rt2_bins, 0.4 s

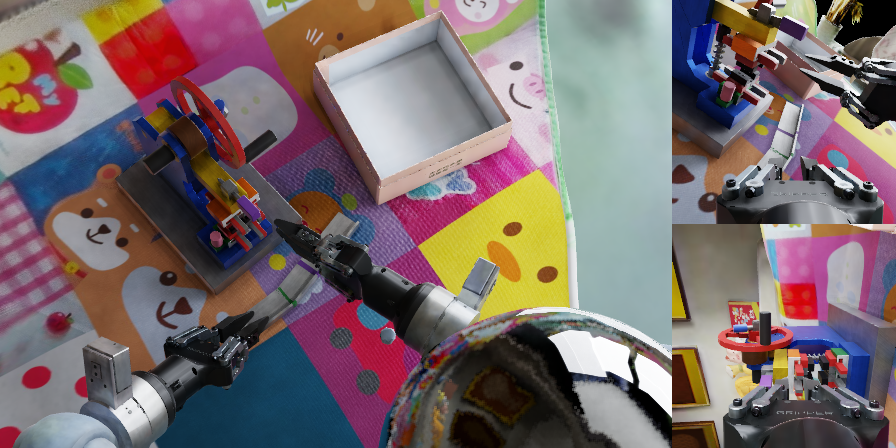R 430 -14 130, 85 52 -9, -9 -2 -100, 17. L 363 53 60, 37 -76 -53, -69 -61 39, 21. Camera 33 93 1113, 35 -15 -92, -40 -92 0

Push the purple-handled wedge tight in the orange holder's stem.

0 128 128 130 129 127 128 215 127 116 117 173 105 98 201
